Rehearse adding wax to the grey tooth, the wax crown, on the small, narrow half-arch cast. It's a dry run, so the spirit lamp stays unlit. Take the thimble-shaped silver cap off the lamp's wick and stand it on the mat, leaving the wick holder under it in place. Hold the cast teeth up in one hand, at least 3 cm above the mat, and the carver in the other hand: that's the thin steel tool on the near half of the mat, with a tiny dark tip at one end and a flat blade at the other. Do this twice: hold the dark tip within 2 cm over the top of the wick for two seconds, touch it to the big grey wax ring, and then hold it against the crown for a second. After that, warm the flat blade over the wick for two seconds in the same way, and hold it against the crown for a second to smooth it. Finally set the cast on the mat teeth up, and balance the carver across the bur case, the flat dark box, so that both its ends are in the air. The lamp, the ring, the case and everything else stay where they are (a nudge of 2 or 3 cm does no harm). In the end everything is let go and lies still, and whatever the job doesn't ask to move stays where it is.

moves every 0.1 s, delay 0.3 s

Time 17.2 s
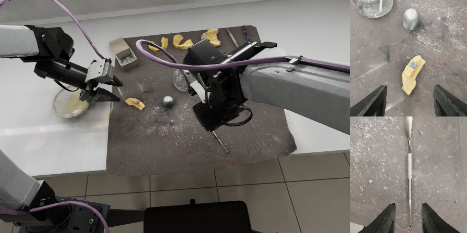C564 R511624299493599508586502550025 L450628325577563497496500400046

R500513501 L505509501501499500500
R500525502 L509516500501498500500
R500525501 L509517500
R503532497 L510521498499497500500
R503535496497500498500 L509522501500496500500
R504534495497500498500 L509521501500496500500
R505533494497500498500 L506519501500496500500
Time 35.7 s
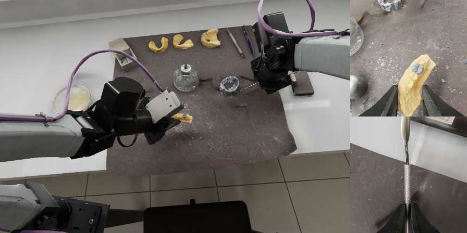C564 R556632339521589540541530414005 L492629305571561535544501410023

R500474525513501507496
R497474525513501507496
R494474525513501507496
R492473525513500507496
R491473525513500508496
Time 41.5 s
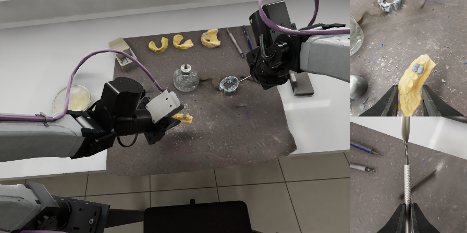C564 R549621339515585550543540419005 L492629305571561535544501410023

R467476482512497504496
R467479481511497504496
R467481481511497504496
R476484485509498503496
R481487486507500503496
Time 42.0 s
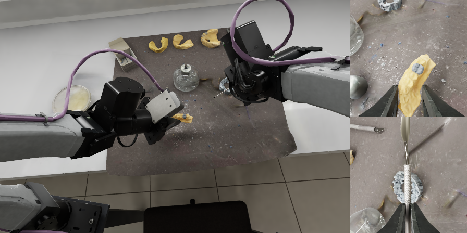C564 R531618328508581557550546427005 L492629305571561535544501410023

R485489487506501502496
R492491490505502502496
R491493489503501502496
R493494490503502502496
R493495489502502501496
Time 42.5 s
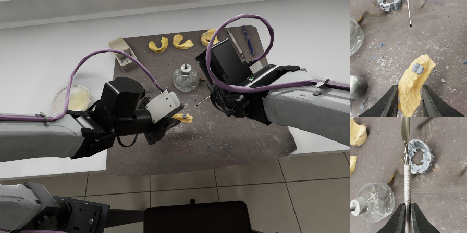C564 R521616323504578563552552432005 L492629305571561535544501410023

R494496490
R497498491
R499499493
R499500492
R498501492
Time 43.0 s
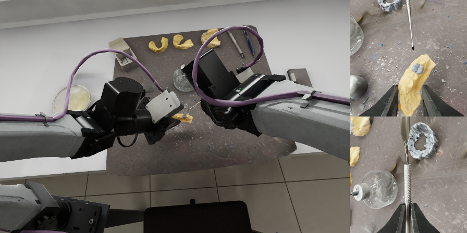C564 R514615319503576565551555434005 L492629305571561535544501410023

R498502492
R499502493
R501502495
R503502496
R504502497
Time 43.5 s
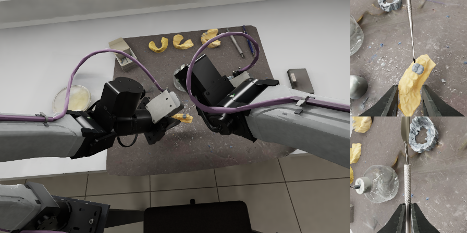C564 R512615317503575566550556434005 L492629305571561535544501410023

R504502497
R504502498
R504502498
R503502498
R503501498
R502501498
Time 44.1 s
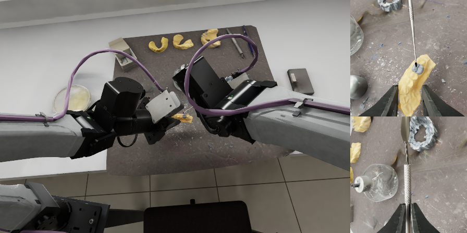C564 R512615316503575566550556434005 L492629305571561535544501410023

R502501499
hold
hold
R501503499
R502506499
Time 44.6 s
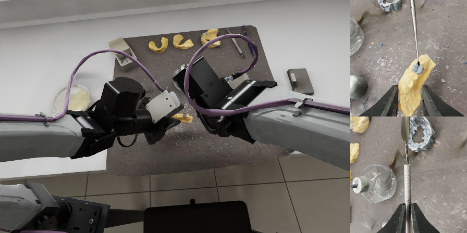C564 R512616316504576565550555433005 L492629305571561535544501410023

R502509499
R502511500
R500511501
R500509502
R500506502
R500504502
R500504501
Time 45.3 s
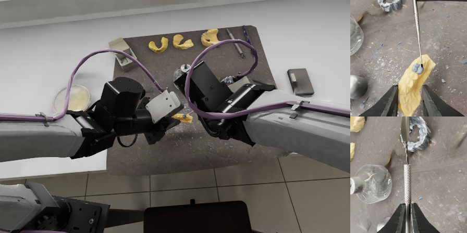C564 R513618315505576565551554433005 L492629305571561535544501410023

R500504501
R500504501
R501504501
R501504500
R501503499
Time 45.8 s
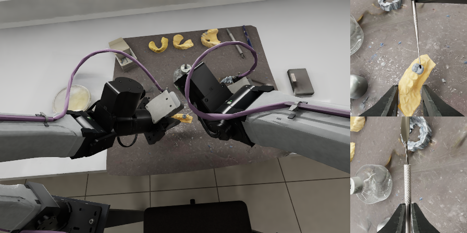C564 R512618316504576565550555433005 L492629305571561535544501410023

R501503499
R501503499 L501498500
R501503499 L501498500
R501502498 L501498500
R501502498 L501498501
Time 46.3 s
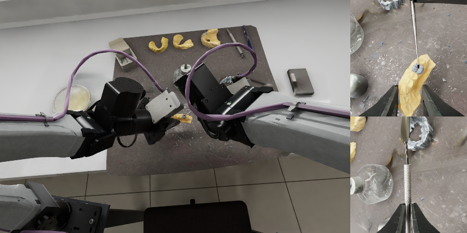C564 R512619316504575566550556434005 L491630305571561535544501410023

R501501498 L501498501
R501501499 L502498500
R501501499 L502498500
R501501498 L502498500
R501501498 L501498501
R501501499 L501498501
R502501499 L501498501
R501501499 L502498500
R501501499 L502498500
L502498500
L501498501
L501498501
L501498501
L501498501
L501498501
L501498501
L501498500
L501498500
R503491503 L501498501
R506483506 L501498501
R507478520 L501498501
R509473534501501501496 L501498501
R503473534503501503496
R497475539504500505496 L497503500
R494478541504499505496 L496504500499499503490
R491478545504499506496 L496504500499499503490
R493475550505500506496 L496504500
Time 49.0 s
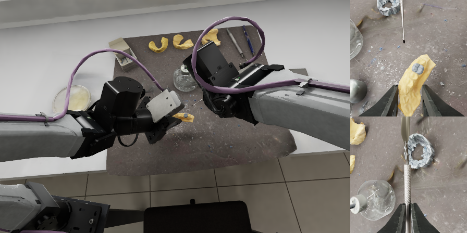C564 R518616323509578562551550430005 L493628305573559535543501410023

R494474550505500506496 L497504500
R494474548506500506496 L497503500
R492478543505499505496 L498502500
R491483536505499505496
R489485531505499505496
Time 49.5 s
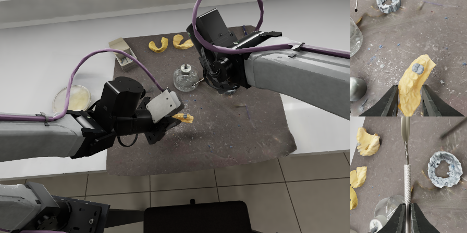C564 R518614336509579561550550429005 L492629305572560535543500410023

R489485527505499505496
R490483523506500505496
R490483522507500506496
R490484520507500506496
R489485521507500506496
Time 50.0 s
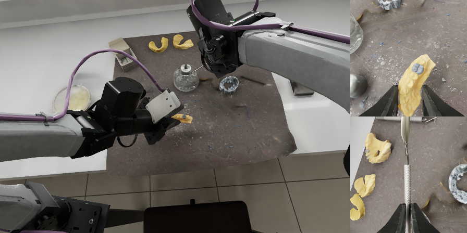C564 R518613347509579560550549428005 L492630305571561535544501410023

R488486522507500506496
R488485522507500506496
R489485521507500506496
R490483518507500506496
R492481516507500506496
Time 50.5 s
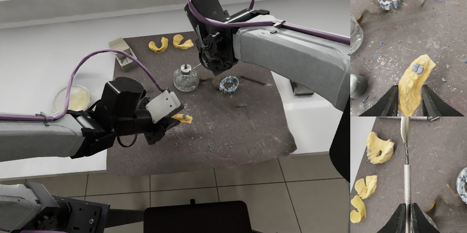C564 R517615349509580560550548428005 L492629305571561535544501410023

R492480515507501506496
R492480516508501506496
R492480516508501506496
R493483514507501505496
R495488510505501504496
